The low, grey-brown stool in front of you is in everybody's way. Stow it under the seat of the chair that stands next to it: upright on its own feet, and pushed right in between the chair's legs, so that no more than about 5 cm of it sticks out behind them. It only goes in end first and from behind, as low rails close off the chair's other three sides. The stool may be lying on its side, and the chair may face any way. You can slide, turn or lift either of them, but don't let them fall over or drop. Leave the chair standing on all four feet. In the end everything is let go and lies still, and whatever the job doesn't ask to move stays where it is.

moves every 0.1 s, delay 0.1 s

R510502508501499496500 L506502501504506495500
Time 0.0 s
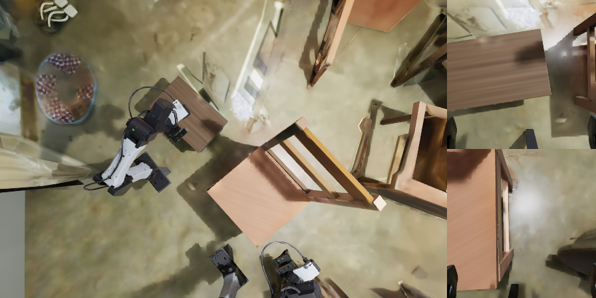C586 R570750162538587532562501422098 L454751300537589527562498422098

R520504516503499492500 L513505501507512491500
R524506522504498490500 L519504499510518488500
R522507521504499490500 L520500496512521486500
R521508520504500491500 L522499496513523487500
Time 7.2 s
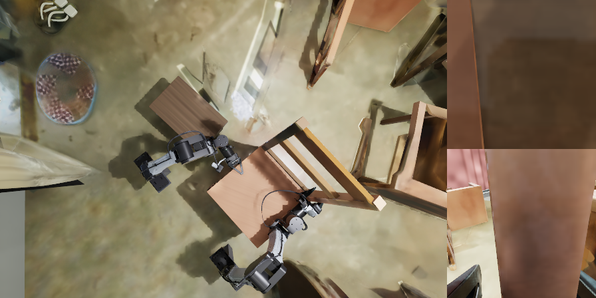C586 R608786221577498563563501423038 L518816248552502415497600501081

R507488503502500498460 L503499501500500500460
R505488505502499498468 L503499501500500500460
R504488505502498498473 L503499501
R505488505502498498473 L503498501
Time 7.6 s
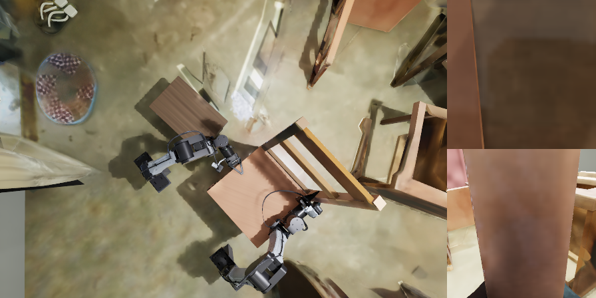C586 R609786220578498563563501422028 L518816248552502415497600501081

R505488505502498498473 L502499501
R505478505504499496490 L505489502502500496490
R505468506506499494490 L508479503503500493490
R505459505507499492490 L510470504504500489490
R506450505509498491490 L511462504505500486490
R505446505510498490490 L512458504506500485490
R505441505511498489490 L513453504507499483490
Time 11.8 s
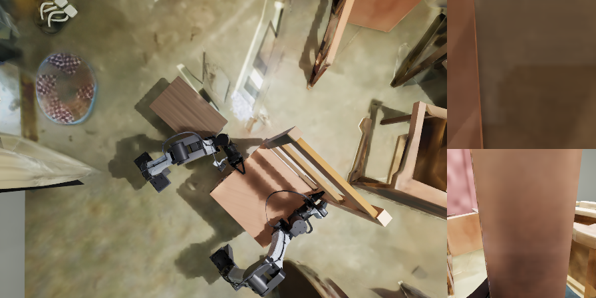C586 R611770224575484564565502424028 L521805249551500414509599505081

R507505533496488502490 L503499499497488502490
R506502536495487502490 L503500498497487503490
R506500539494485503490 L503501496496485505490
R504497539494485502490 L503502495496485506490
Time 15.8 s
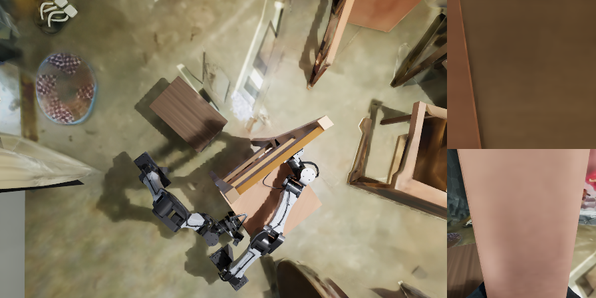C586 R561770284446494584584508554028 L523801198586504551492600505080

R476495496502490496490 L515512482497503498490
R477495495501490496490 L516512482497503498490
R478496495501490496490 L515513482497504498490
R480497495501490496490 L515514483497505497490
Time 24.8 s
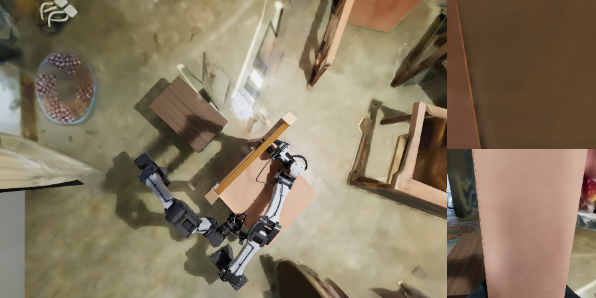C586 R548780288432492573573492567038 L524814197577501564501600498091

R503552504483504511496 L496551496514513516495
R509559503480506513488 L497550496516513517488
R511564502478505515494 L494549496516512517493
R511568501478504515500 L493547495516511516500
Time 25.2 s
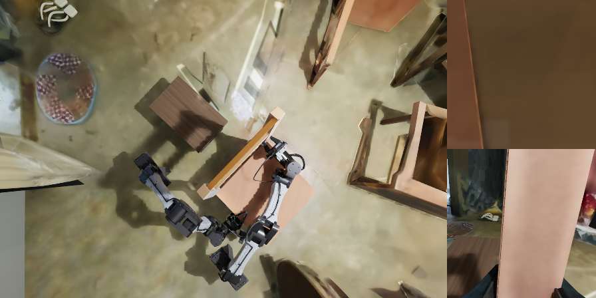C586 R546777288432491572573488567032 L525815197579501562500600498084

R511566501478505514500 L493545496515510516500
R512565502480506513500 L493543497515509515500
R512560504482507512500 L492537500512506513500
R511557505483507512500 L491529502510503510500
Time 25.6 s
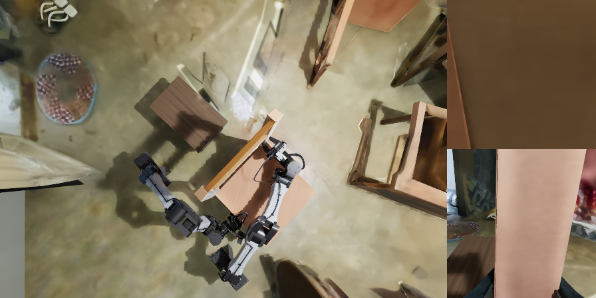C586 R545777288430492571571491570031 L525817196582501557498600500083

R506548507484506510500 L489519504506501507500
R501539509486505509500 L487510506503499505500
R498533510487504509518 L486505507502497503515
R495528511489504507518 L486500508499495500515
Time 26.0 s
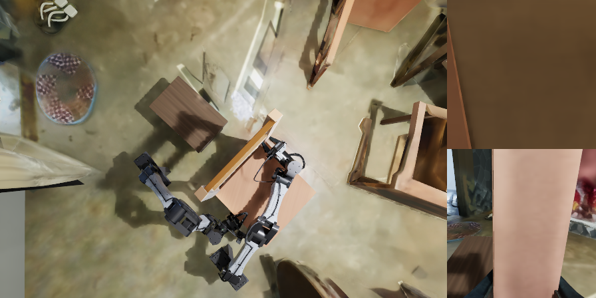C586 R546777289432492573573494568044 L524817197583502555496600502094

R494529509490502507533 L488499507499495500508
R494532505489500507524 L490499505499495500500
R492533503489499507512 L491499504500496500500
R492536503489498507500 L492501503501496501500
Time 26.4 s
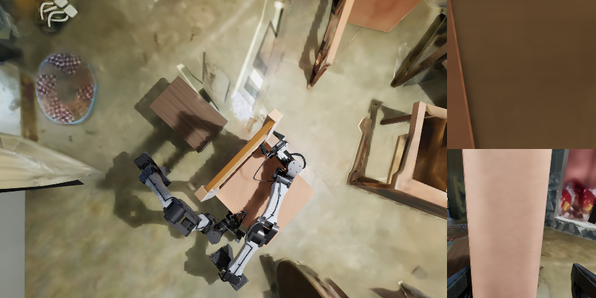C586 R547775290434492575575493565072 L524816198583502556497600500097

R492536503489498507500 L492502503501496501500
R491536502489498507500 L492503503502496502500
R492536502489498507500 L493503502502497502500
R494536502489499506500 L495502501
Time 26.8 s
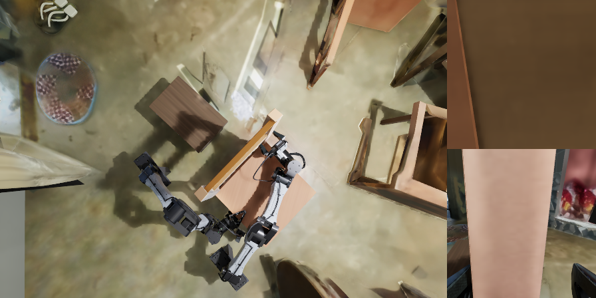C586 R545776290434492574575496566072 L523816199581502558498600500097

R498531501491499505500 L497501501
R501524500494500503500
R502518500497500502500
R501514500
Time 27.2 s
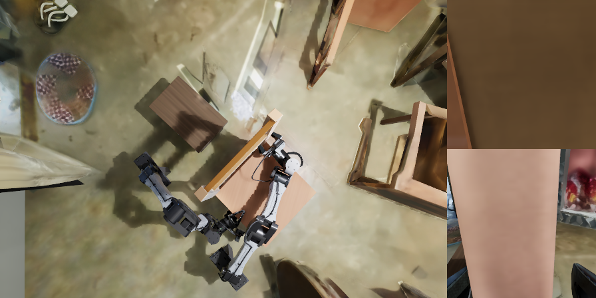C586 R544783290433494574574503567072 L522817199580502559496600501097

R501508500
R501502500
R501498500
R501498500
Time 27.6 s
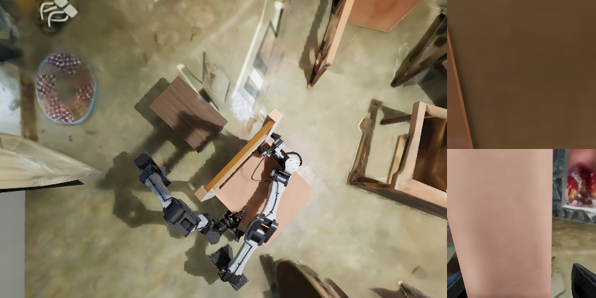C586 R545785291433495574574505567072 L522816199580502559496600501097

R500498500
hold
hold
hold
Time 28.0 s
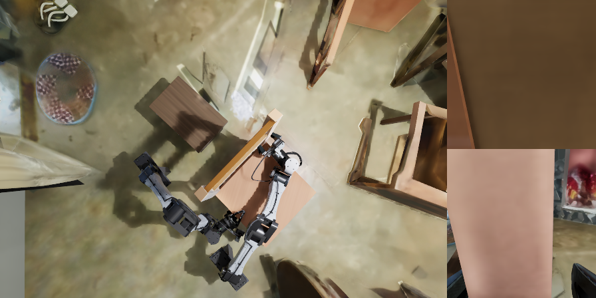C586 R545784291433495574574504567072 L522816199580502559496600501097

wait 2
R504499493500500500526 L491501493499504500500
R507499486500500500526 L482500487499507500500
R515499476499499500513 L472500482499511499500
R525487468 L468499480498513498500
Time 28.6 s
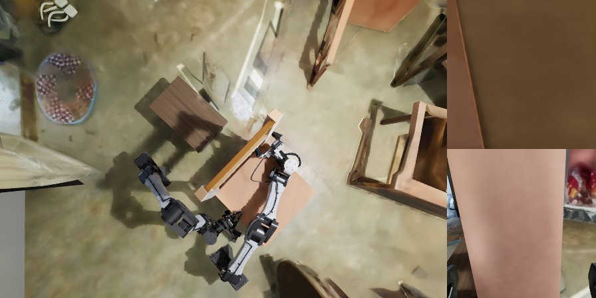C586 R545791289434496575574507566098 L516816196584503555495600502097

R523472473503500498500 L480500487499510499500
R523458471505499497500 L480500491500510500500
R520453469505498497500 L475499495499510499500
R514457471505496497500 L477499497499509499500
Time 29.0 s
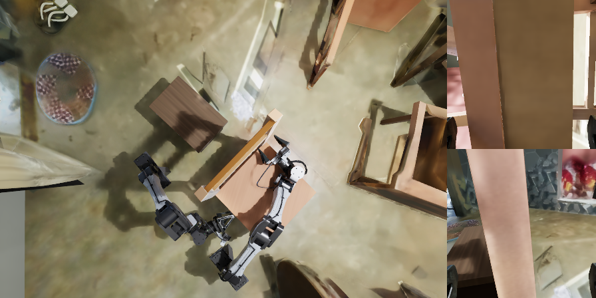C586 R555790280435495576576507565098 L505816194589503545496600501097

R515460472503500497500 L478490489497509499500
R513463473501504498500 L479479486495508499500
R511460474501506497500 L477469483491507497500
R508460480504505495500 L483474486489505496500
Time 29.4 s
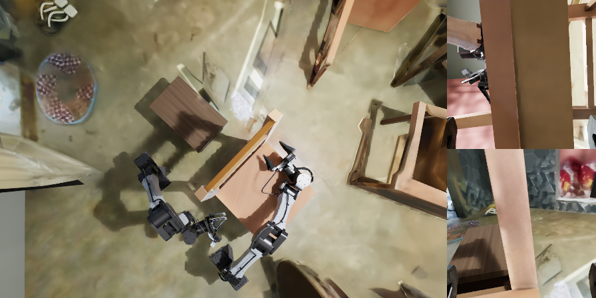C586 R559788273438497578577512562098 L497810190593504537495600501097

R509459480505506494500 L482478493489504496500
R509462478504508495500 L478479498489504496500
R511462476502510495500 L473474499488504496500
R510463481503509495500 L479479498489503497500
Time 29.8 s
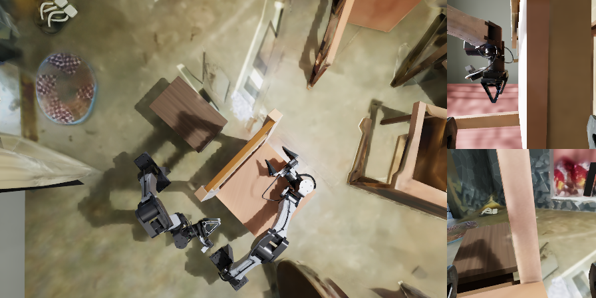C586 R561782266443499582581513557098 L489800187596504529498600492097

R509461480504509493500 L480479504487502496500
R508464478503510494500 L477479510486501496500
R508464474503511494500 L473475513485502496500
R508465479504509493500 L480480509486501496500
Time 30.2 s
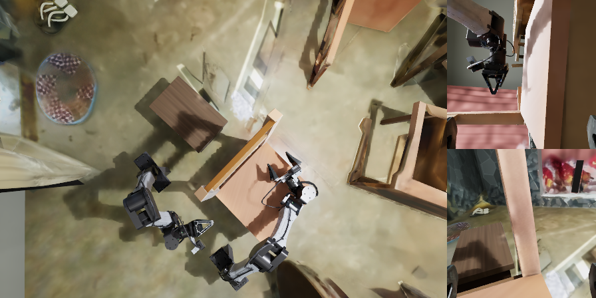C586 R563778261449501586585513550098 L482792189597505525499599484097

R507466478503510494500 L482482514483500495500
R506468476501510494500 L481485521484500496500
R506468471501511494500 L477481526481500496500
R506468478503509493500 L485485518484499496500
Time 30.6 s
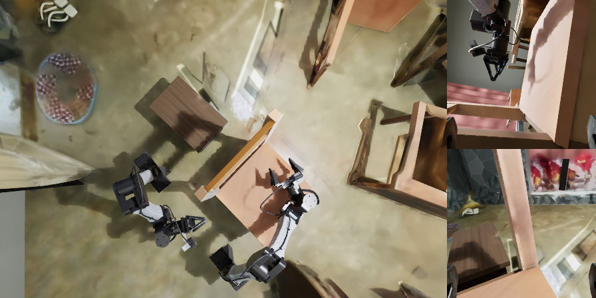C586 R565773254458504591590512541098 L474783196598505521502595469097

R506468476503509492500 L488488522480498495500
R505472473501511493500 L488494528482497496500
R505472471501511493500 L487492531481497495500
R508467468502512492500 L489491533476496493500
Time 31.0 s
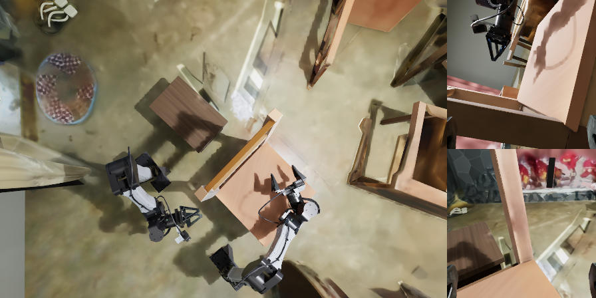C586 R566770247466507594593512533098 L470779204598505521505589455097

R509468466502513492500 L491496537478495495500
R508473470501511492500 L494500532482495496500
R505478480502508493500 L496499534477493494500
R502484488502504494500 L498502538478492494500
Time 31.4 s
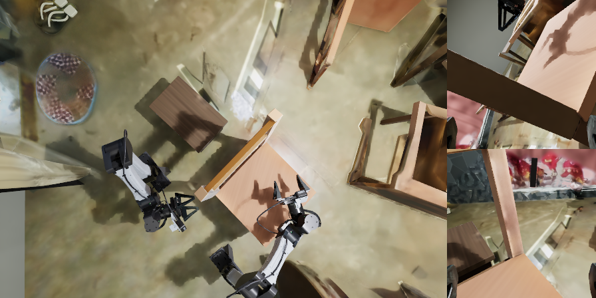C586 R568764239476509597597508523098 L466777217597505524512577438097

R500488492502502495500 L499503532482493495500
R500488492502502496500 L500503532481492495500
R499488493502501496500 L500506534482491496500
R499488493502501496500 L501506528483493496500
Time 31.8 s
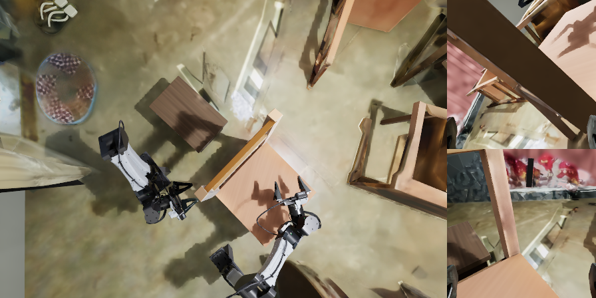C586 R568764239477509597597507522098 L466776228595506532520567428097

R499487494502501496500 L500505528481492495500
R498491496502501497500 L500507532482490496500
R499496498 L501506525484492496500
L500504526482491494500
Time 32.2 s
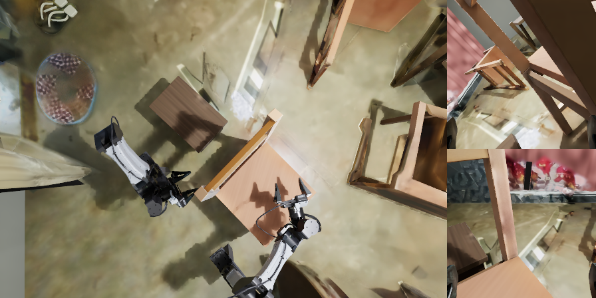C586 R568761237478508597598503522098 L465776239591507541532550420097

L499506531482489495500
L500506523487492496500
L499504524485491495500
L497505530485489495500
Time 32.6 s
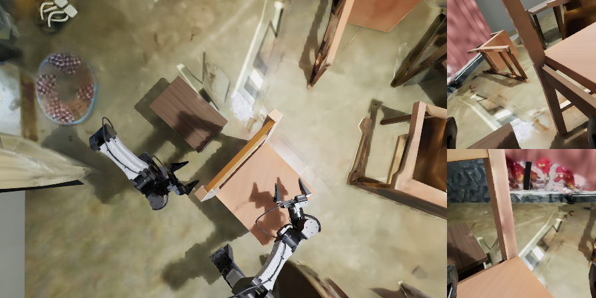C586 R568761237478508597598503521098 L464776250586509551545535418097

L493504537482485494500
L492502537481484493500
L491498535480483492500
L490492535479483490500
